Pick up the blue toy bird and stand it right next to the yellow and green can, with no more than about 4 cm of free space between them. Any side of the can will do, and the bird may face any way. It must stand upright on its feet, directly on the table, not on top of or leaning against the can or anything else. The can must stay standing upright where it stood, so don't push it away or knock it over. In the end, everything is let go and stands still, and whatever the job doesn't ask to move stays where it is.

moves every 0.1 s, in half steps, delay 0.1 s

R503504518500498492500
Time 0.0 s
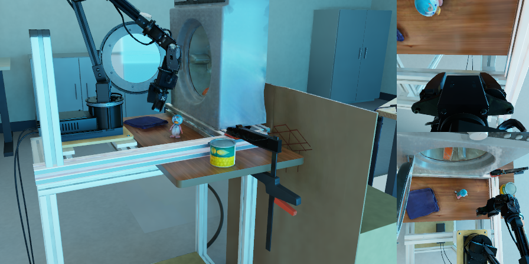C517 R470559502470595503464486592051

R502508536499496487500
R509514565500494479500
R511520586501494475500
R510528582500490479500
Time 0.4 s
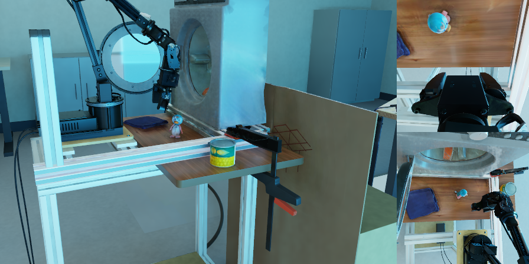C517 R473560511484599502463492593051

R513532572499490481500
R510532545497492482500
R509528521496492484500
R504516509498496493500
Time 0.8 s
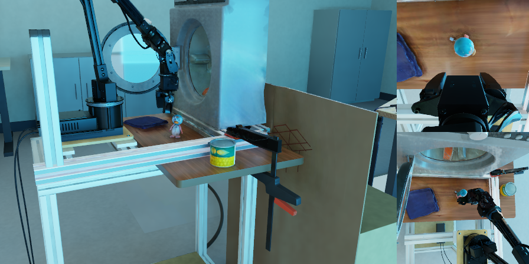C517 R476567523498600501459498591051

R496506505
R498500501
R496502501
R495502503
R495500503
R496500501
R496500501
R497500503
R497500503
hold
R498500501
R495500503
R510510507
R524520509
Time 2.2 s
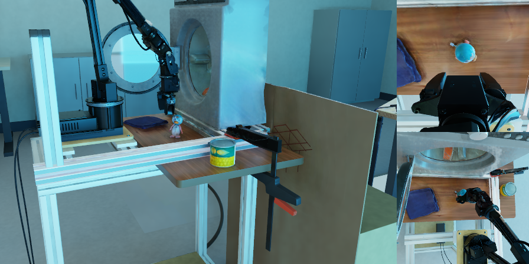C517 R477568523500600501459500591051

R530528511
R536530512
R526530510
R519526507
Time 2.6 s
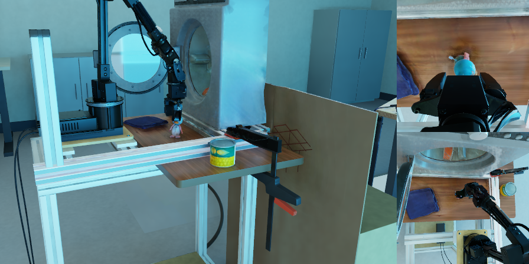C517 R482574526500600500459500591051

R512518508
R509514505
R505508504500498500494
R501502502500498500494
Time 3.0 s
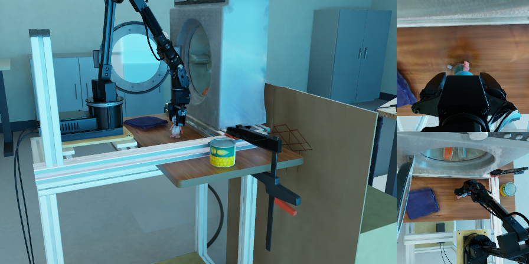C517 R484578526499600500460500591049

R501498502500498500488
R501498502500498500488
R501500502500498500488
R502500501500498500488
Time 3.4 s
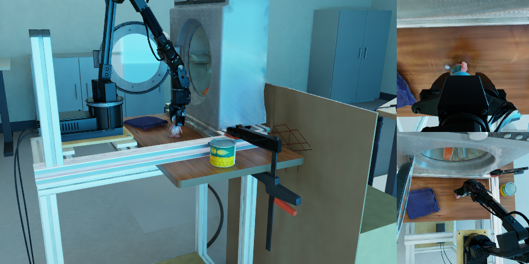C517 R484578527499600500460500591037

R501498502500498500494
R501498502500498500494
R499486502500498500494
R499474502500498500504
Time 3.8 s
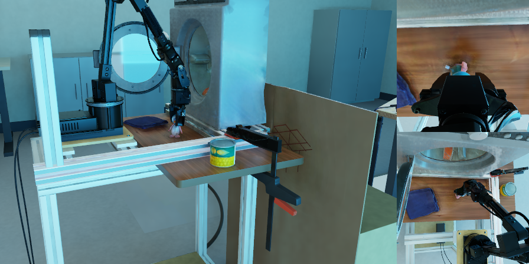C517 R484578527499600500460500591037

R503454497
R506438493
R509448490
R508462486
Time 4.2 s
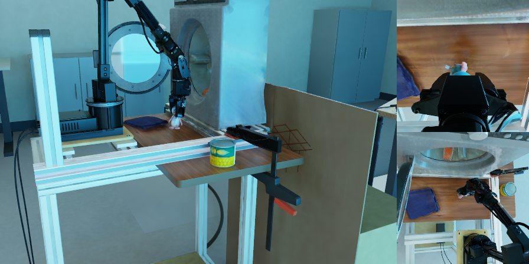C517 R485570525499600500459500591037

R503480490
R502490499
R501496502
hold
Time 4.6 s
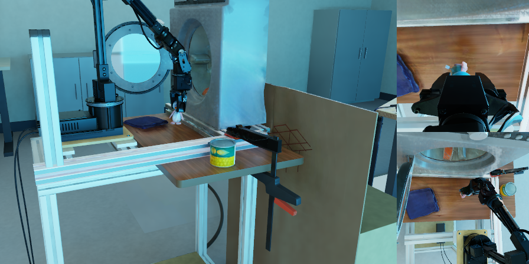C517 R486566524499600500460500592037

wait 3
R503492482
R509488463
R516482430
R521476406
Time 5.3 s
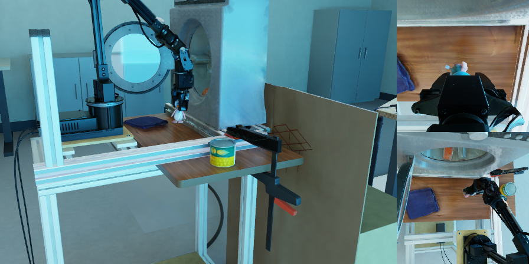C517 R488564519500600501457500590037

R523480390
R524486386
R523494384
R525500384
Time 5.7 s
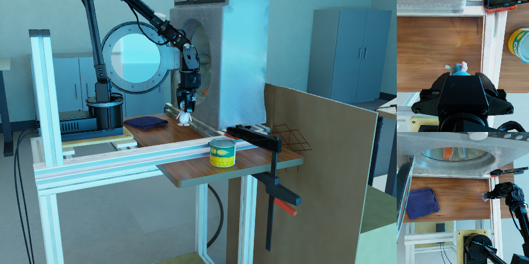C517 R493560497500600500457500590037

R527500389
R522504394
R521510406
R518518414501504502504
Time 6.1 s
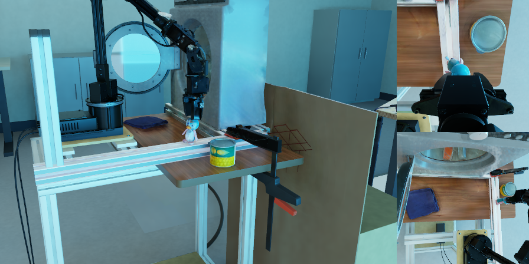C517 R498560475502600500457501591031

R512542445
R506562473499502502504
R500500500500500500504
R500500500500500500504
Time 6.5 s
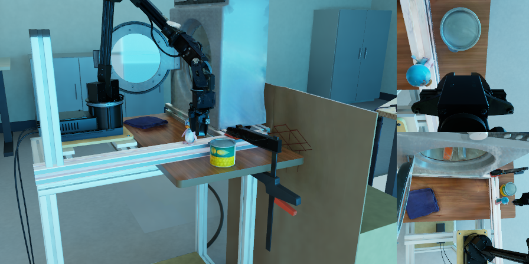C517 R500566465500600500459500591023

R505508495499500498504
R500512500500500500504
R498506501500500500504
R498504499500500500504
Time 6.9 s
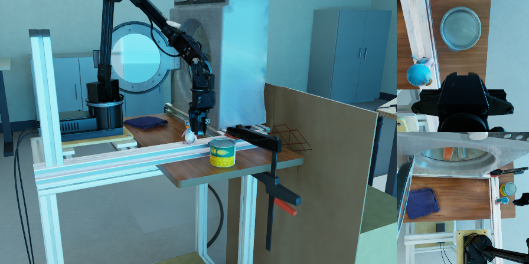C517 R501566465501600500459501591016

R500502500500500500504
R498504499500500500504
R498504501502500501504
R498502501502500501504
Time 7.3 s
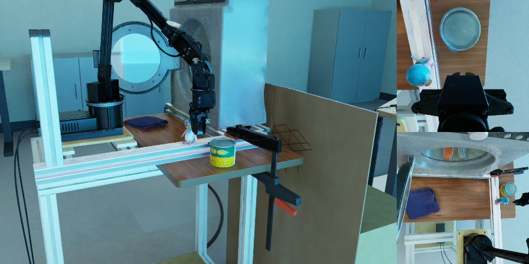C517 R501566465501600499458501591006

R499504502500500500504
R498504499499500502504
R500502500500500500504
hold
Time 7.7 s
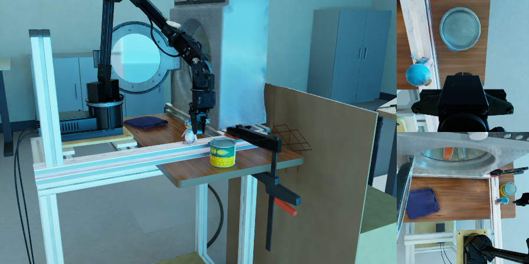C517 R501566465501600499458501591000

R497504503
R490486505501502502540
R483470510501502502540
R467460528502500501538
R452454545500500500519
R450474559501500502507
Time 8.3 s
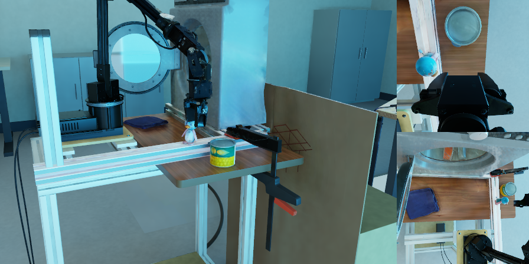C517 R497559467503600499458502591047

R456496566
R464506554
R476504539
R488502521
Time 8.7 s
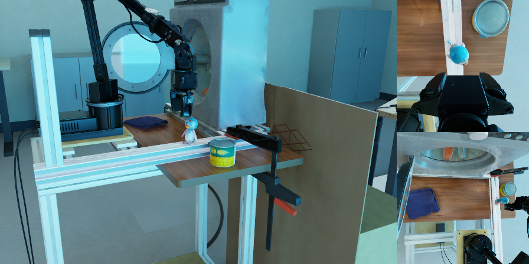C517 R490557477501600499458501591050

R493502510
R496504507
R496506507
R496504505
R496502505
R496504505
R498504506
R496504505
R496502505
R496504505
R496504505
R496504505
R509516511501492502500
R522530517501486502500
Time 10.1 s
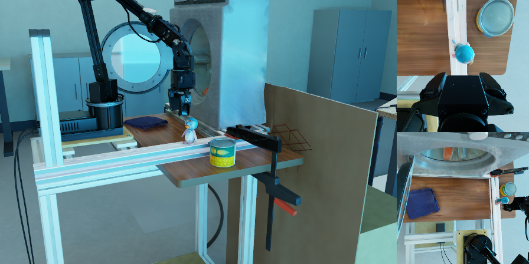C517 R489557478501600499458502591050

R528538518501482502500
R526544518501482502500
R519540514502486501500
R514536510502490501500
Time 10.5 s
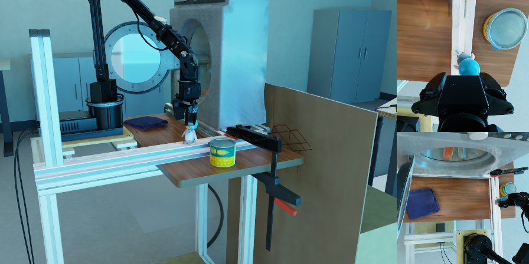C517 R492565481499600500449500586050

R508526509
R504520507
R502512507502500501492
R500506506502500501492
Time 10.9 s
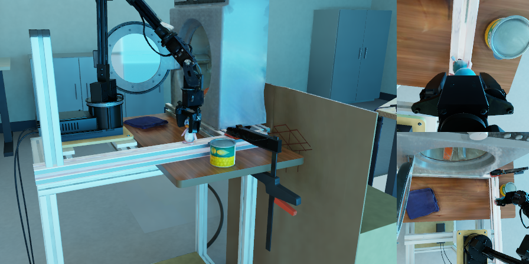C517 R494569481499600499446500584049

R500504506502500501484
R500504506502498501484
R500502506500500500484
R500502506500500500484
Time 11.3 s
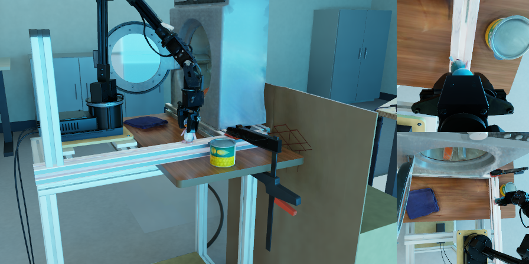C517 R494569481499600500446500584032

R500504506502498501484
R500504506502498501492
R500504506502500501492
R501488504502500501492
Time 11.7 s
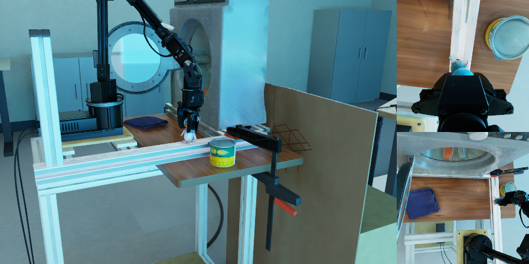C517 R494569481499600500446500584032

R501476504
R504472499
R509468492
R505482495
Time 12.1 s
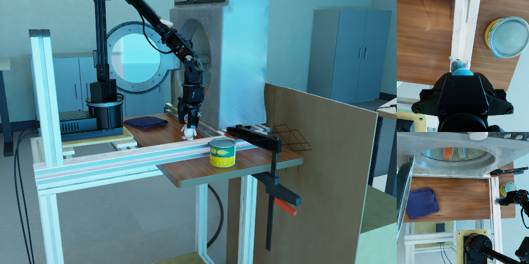C517 R494566481498600500445499583032

R502494499
hold
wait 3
R502500484
R506500464
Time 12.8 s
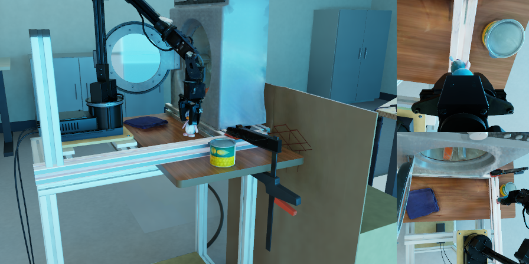C517 R495564481499600500444499583032

R507502438
R508506421
R507532438
R505556462
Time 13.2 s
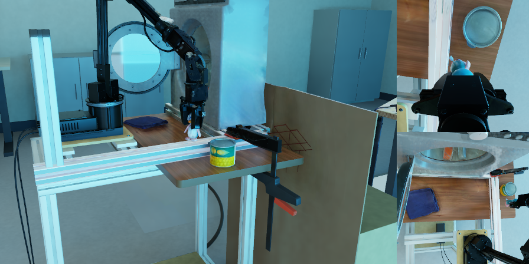C517 R497564468500600500445500583032

R500564485
R499560498
R496550501
R496542501
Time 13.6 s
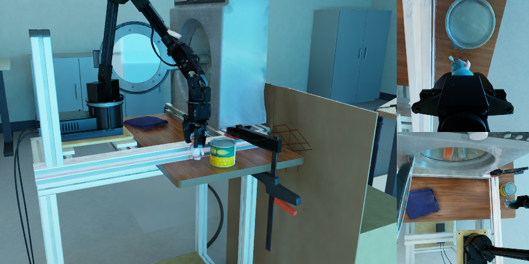C517 R499574464501600500445501583032

R498532501
R495524503
R495514503
R495508503
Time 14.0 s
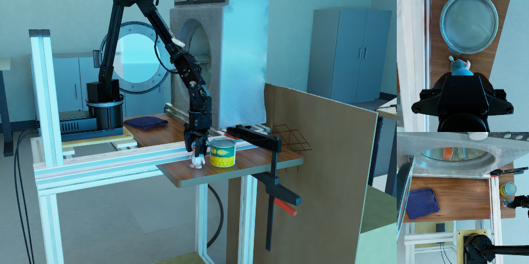C517 R499579464501600499445501583032

R495508503
R495506503
R495508503
R495508503
R495508505
R497506503
R495506503
R495508503
R495508503
R495506503
R495506503
R495510505
R495514503
R495514503499500502520
R495512505499500502520
R491512504501500504513
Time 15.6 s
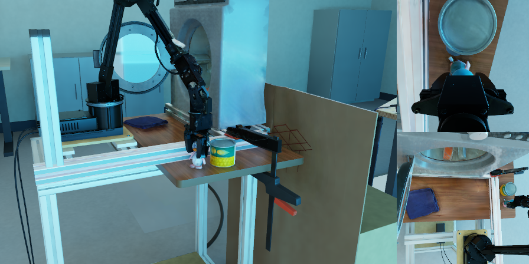C517 R500579464503600499445502583043

R493510504
R493508504
R492510506
R495508505
R492496506
R492482506
R494454507
R493434509
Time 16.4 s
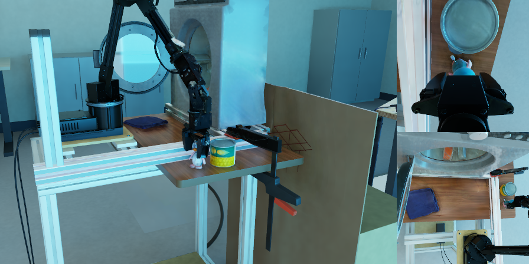C517 R499579464501600500445501583050

R493426517
R491426524
R491446524
R496464520
